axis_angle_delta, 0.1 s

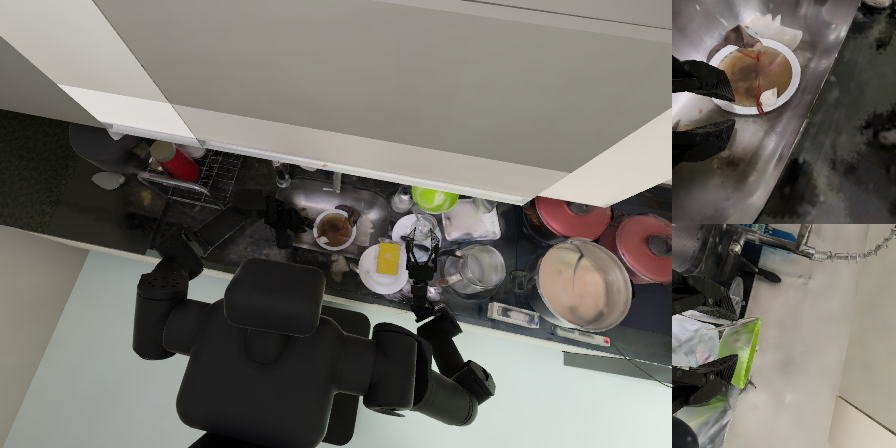R 414 -327 317, 97 13 22, 8 -97 25, 46. L 407 81 68, 8 -45 -89, -39 81 -44, 25. Camera 60 -113 1340, 29 6 -95, 20 -98 0

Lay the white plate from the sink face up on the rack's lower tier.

right position: -2.0 0.1 0.1; rotation: -0.33 0.58 0.74 0.8; gripper: 4.6
left position: 0.0 0.0 0.0; gripper: 2.4
